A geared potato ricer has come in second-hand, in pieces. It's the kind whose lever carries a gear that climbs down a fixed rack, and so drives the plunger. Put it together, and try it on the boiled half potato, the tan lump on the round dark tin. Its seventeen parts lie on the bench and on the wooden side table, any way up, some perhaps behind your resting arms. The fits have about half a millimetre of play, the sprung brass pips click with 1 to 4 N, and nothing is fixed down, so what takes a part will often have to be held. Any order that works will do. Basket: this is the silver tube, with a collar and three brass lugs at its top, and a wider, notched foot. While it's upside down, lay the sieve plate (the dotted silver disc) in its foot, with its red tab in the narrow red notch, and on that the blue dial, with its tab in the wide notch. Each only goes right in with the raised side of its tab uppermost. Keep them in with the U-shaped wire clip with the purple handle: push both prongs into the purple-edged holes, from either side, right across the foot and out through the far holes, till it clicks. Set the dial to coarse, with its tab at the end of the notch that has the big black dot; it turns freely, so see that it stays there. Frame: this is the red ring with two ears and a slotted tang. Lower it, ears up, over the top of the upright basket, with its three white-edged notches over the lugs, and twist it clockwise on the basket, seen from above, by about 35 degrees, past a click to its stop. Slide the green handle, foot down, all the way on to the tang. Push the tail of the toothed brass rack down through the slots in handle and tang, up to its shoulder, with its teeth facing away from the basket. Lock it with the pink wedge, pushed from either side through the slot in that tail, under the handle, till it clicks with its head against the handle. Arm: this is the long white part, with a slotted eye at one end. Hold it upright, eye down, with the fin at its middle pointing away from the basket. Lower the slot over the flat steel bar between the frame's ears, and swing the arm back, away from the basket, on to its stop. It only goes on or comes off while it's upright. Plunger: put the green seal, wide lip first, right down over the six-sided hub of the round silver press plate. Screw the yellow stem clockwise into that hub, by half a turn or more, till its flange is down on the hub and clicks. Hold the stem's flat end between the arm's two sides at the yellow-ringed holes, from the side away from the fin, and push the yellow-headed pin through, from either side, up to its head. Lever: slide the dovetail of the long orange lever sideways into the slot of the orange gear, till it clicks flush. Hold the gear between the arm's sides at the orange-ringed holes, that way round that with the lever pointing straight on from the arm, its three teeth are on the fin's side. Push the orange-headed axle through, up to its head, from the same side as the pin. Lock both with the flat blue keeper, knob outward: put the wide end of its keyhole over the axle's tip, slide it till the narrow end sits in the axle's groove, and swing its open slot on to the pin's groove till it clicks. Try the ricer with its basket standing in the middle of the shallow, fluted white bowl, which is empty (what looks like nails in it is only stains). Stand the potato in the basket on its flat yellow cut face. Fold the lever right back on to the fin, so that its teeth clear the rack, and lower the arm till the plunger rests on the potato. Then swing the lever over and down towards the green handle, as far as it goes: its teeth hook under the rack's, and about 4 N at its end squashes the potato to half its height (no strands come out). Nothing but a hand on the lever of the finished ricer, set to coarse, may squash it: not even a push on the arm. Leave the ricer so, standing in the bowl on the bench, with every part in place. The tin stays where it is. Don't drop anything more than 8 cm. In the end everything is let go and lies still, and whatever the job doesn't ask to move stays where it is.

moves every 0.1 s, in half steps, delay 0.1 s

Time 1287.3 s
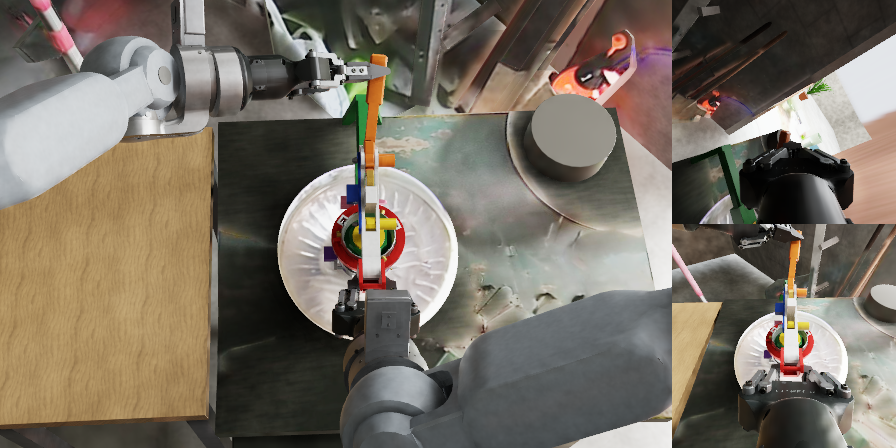C564 R509724340498569573600503500030e592635303 L516698395591531529541418461000e412627303

L489558527
L490548519
L489540513
L491536509
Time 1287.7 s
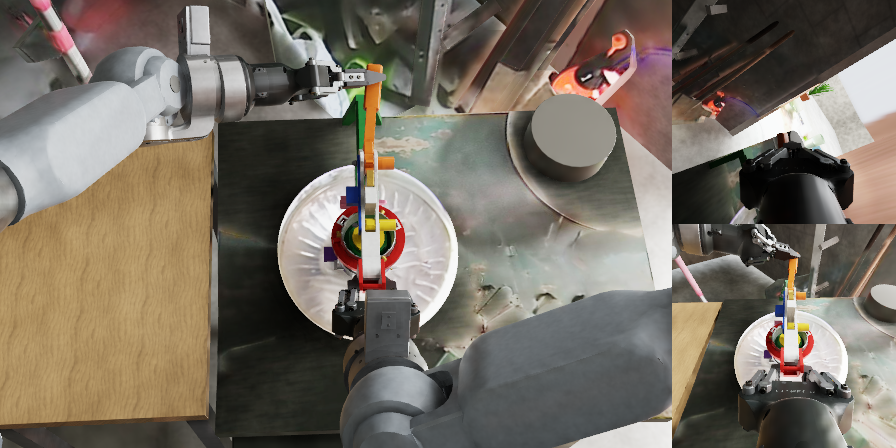C564 R509724340498569573600503500030e592635303 L515707399590530530541418461000e419634306

L493536507
L495536505
L494526503
L494524501
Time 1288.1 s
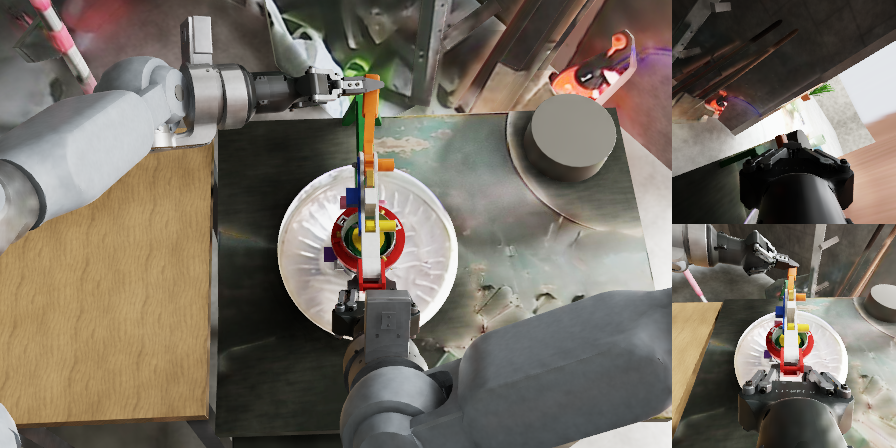C564 R509724340497569573600503500030e592635303 L515712400590531530541418461000e422638307

L494522501
L496524498
L496518498
L498516498
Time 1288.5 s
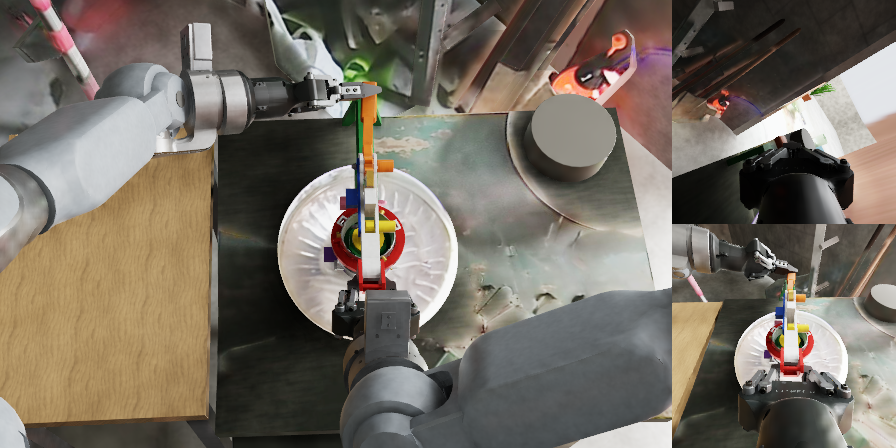C564 R509724340497569573600503500030e592635303 L514715400590531530541418461000e424640307

L498516498
L498518498
L498518498
L498518498
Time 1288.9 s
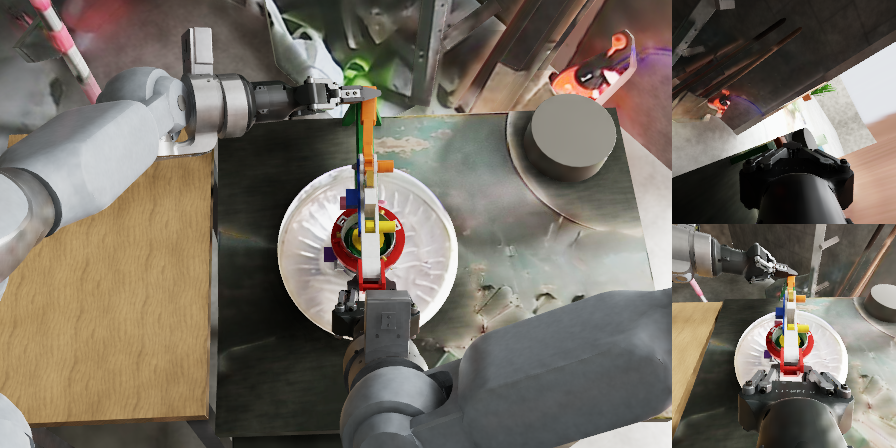C564 R509724340497569573600503500030e592635303 L514717400590531530541418461000e425641307

L498514498
L498512496
L498508496
L498508496
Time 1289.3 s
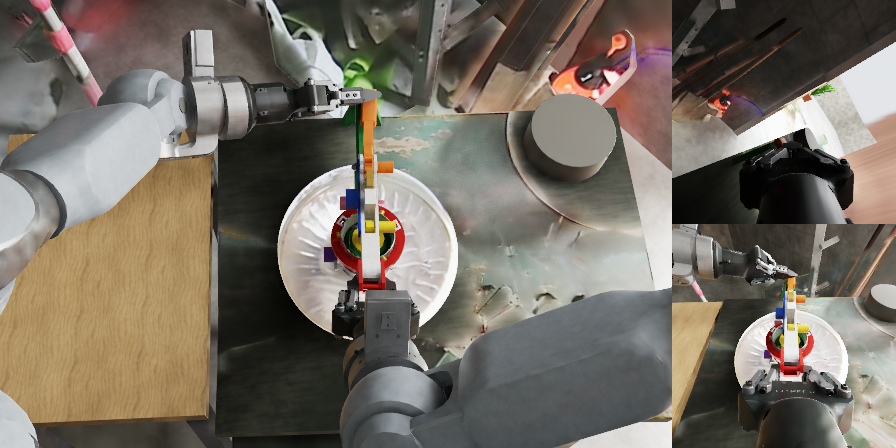C564 R509724340497569573600503500030e592635303 L514718400590531530541418461000e425642307

L498508496
L498508496
L498508496
L498508496
L498508496
L500506496
L500506496
L500504496
L500504496
L500504496
L500504498
L500504496
L500504498
L500504498
L500504498
L500504498
R500500500500500500514 L500484498
R500500500500500500511 L500464500
R501490492500500500509 L483440494
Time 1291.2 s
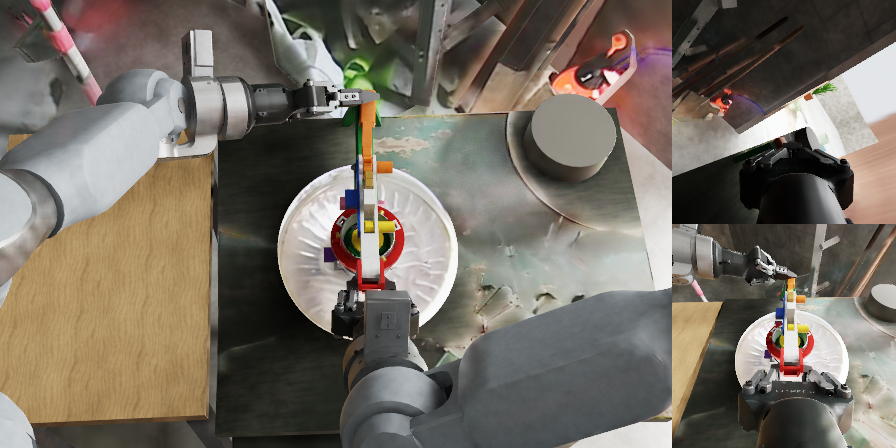C564 R508724340497569573600504501038e592634303 L513717399590533530543418462000e423639307

R506482485 L469424494
R504478483 L465430494
R505462471 L458424485
R505442457 L443410478
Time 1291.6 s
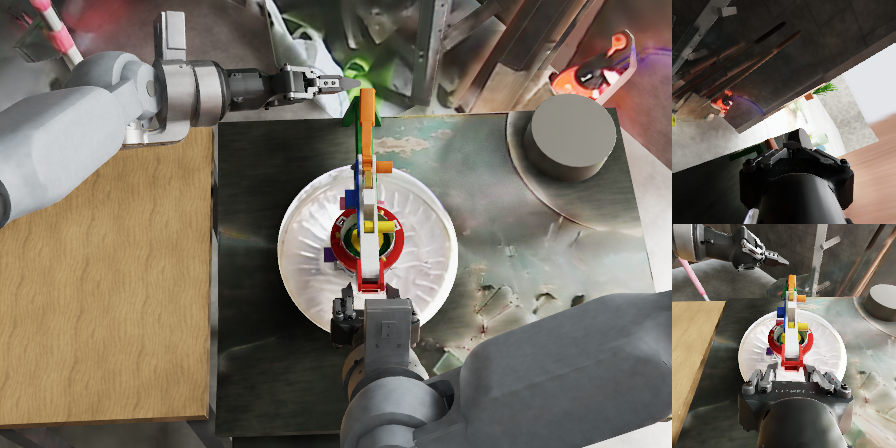C564 R509721336497569572600503501039e591632304 L506706397590533529543418462000e414632304

R501430456 L459432493
R500434462 L496466498
R499440472 L512486497
R501458488 L504486504
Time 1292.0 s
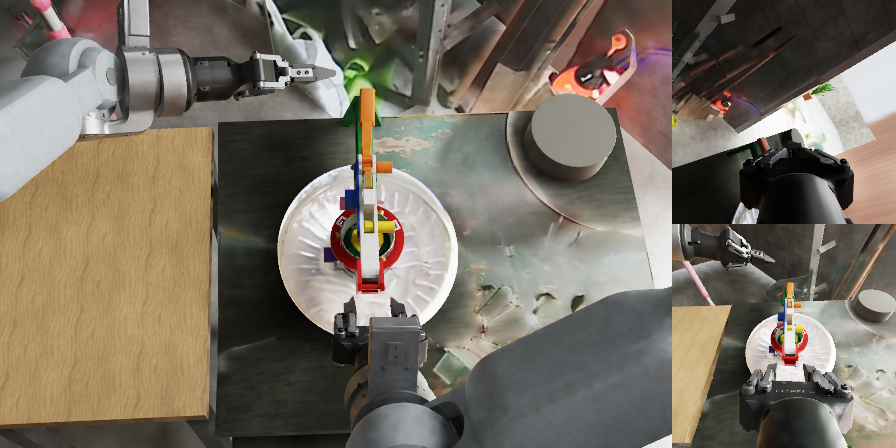C564 R508708327497569572600504500039e589623305 L500699395590533530542418462000e408626300

R505468489 L503486506
R509472487 L503484506
R505468487 L503484506
R505474491 L503486506
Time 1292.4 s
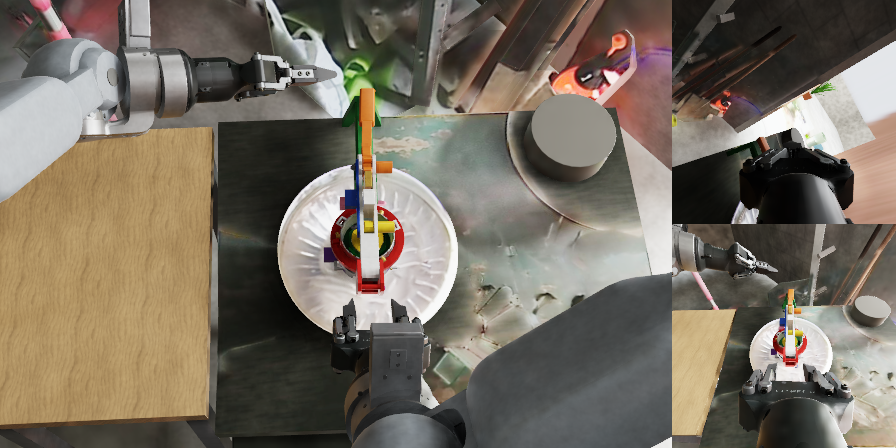C564 R509703325497569572600504501039e586613305 L500699395590533530542418462000e408626301

R503478494 L503484506e507486505
R504482496 L503484506e507484507
R504484496 L503482508
R504486496 L505482507
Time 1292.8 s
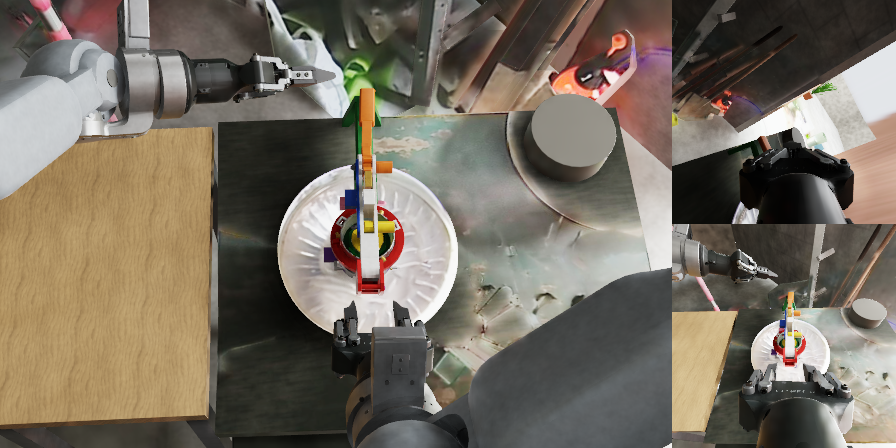C564 R509700323497569572600504501039e584608305 L500700395590533529543418462000e408625301

R504486496 L505482507
R502486496 L503482508
R502488498 L503482508
R504492500 L503482508
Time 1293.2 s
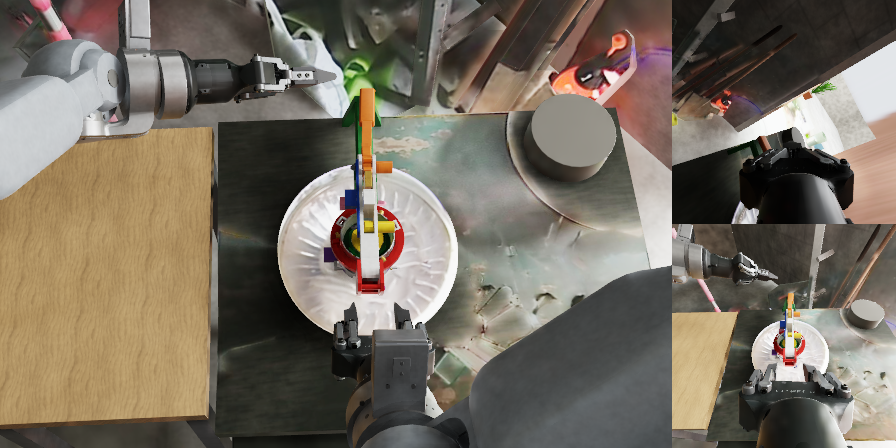C564 R509698322497569572600504501039e583605305 L500700395590533529543418462000e409625301

R504496502 L503482508
R504498502 L503482508
R504498504 L503486506
R504498504 L502490504
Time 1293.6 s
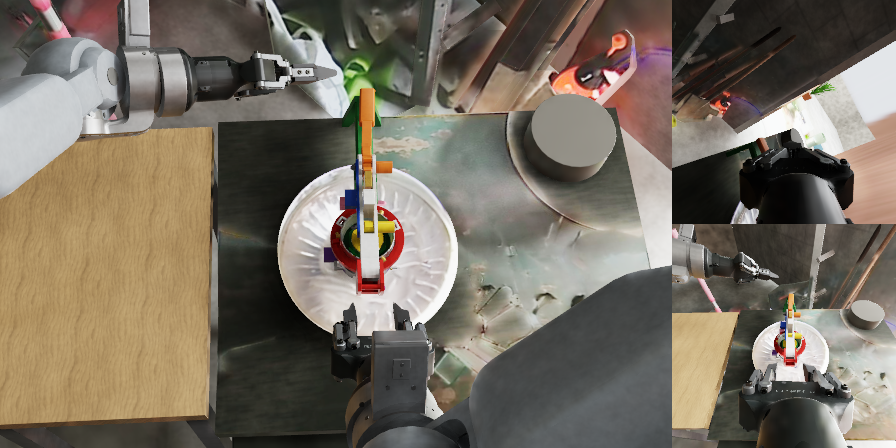C564 R509697322496569572600504501039e583605305 L500698395590532530542418461000e409625301

R504498502 L502494502
R504498502 L500494502
R504498504 L500496502
R504498504 L500496504
R504498504 L500496502
R504496504 L500496502
R504496504 L500496502
R504498502 L500496502
R504498502 L500496502
R504498502 L500496502
R504498502
R504498502
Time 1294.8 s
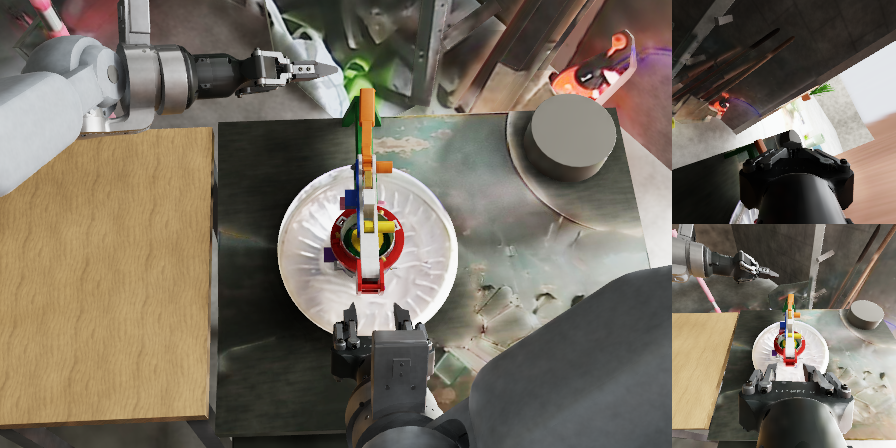C564 R509697322497569572600504501039e583605305 L500697395590532530542418461000e409624301

R504498502
hold
hold
hold
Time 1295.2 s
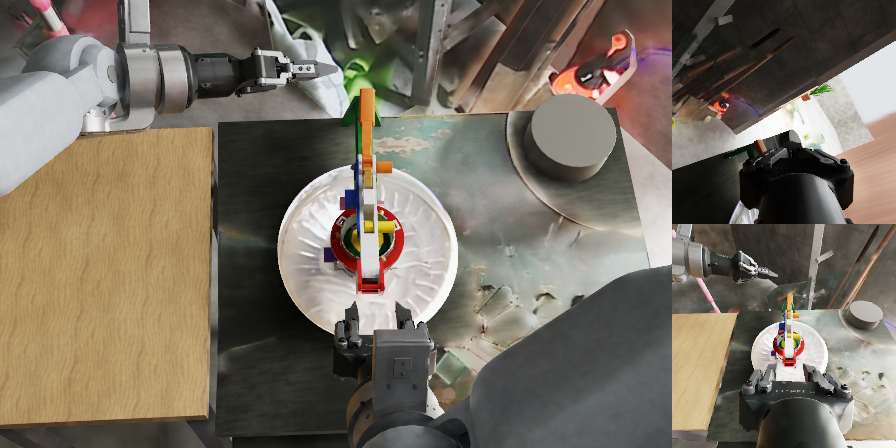C564 R509697322497569573600504501039e583604305 L500697396590532530542418461000e409624301

hold
L500500500502500500540
L500500500502500500540
L500502498500500500540
L500502498500500500534
L500502498500500500521
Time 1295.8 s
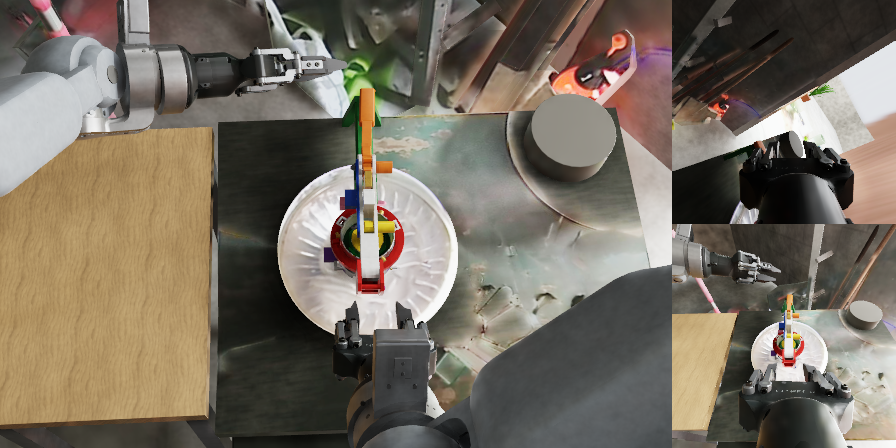C564 R509697322497569573600504501039e583604305 L500697396590531530542418460048e408624301

L500502500500500500512
hold
hold
hold
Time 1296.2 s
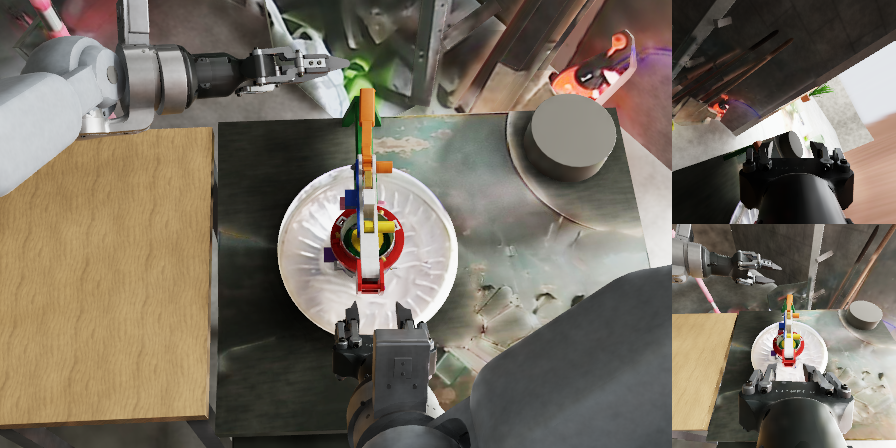C564 R509697322497569573600504501039e583604305 L500697396590531531542418460060e408624301

hold
hold
hold
hold
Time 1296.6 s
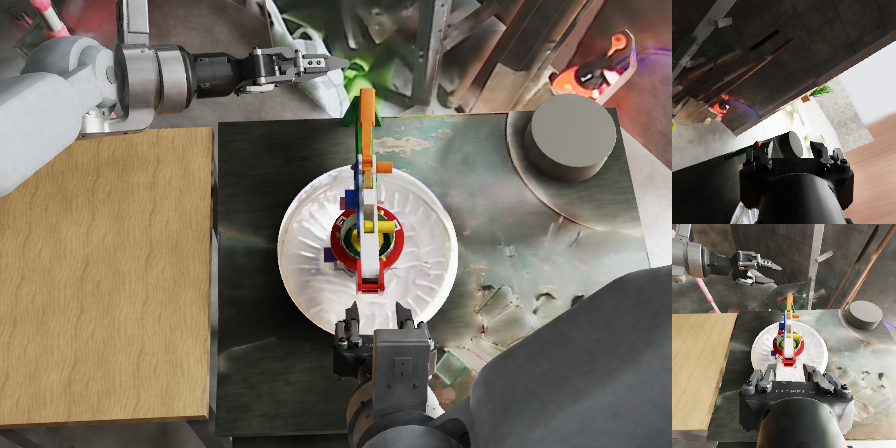C564 R509697322497569573600504501039e583604305 L500697396590531531542418460060e408624301

hold
hold
hold
hold
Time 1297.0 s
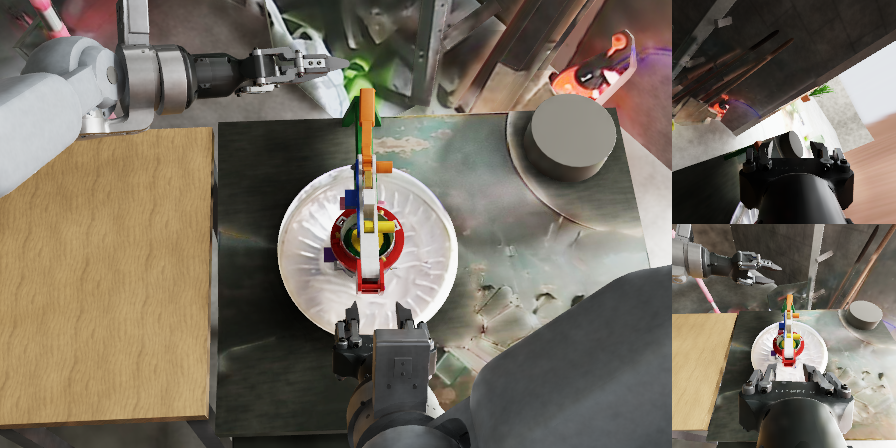C564 R509697322497569573600504501039e583604305 L500697396590531531542418460060e408625301

hold
hold
hold
hold
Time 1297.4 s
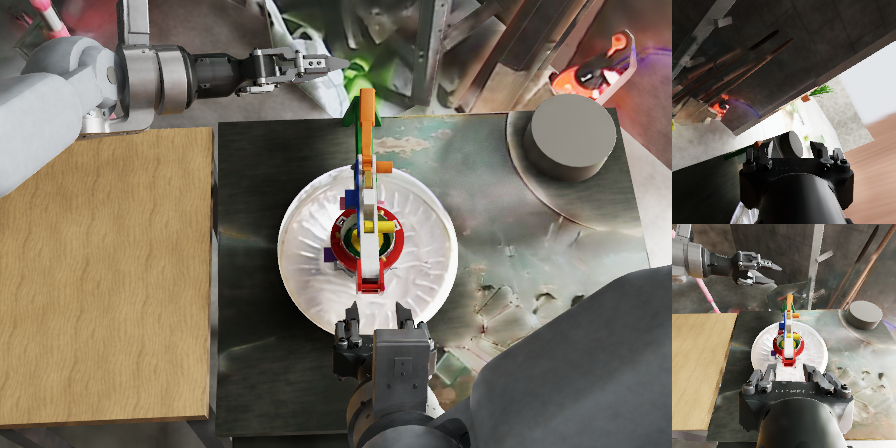C564 R509697322497569573600504501039e583604305 L500697396590531531542418460060e408625301

done
